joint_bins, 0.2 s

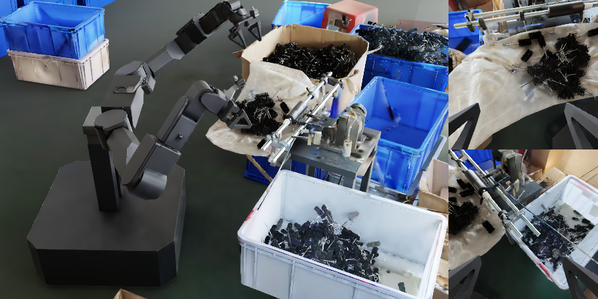R joints -101 63 50 -93 -90 -10 90, 566 -355 258, 71 29 -64, 38 -93 0, 99. L joints 109 -50 -64 82 99 -1 -89, 609 254 255, 52 -42 -74, -64 -77 -1, 99. Torso joints 300. Base. Camera 542 -1761 1095, -2 83 -56, 100 2 0

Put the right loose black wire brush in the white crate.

128 128 128 128 128 128 128 253 128 128 128 128 128 128 128 253 128 135 133 128
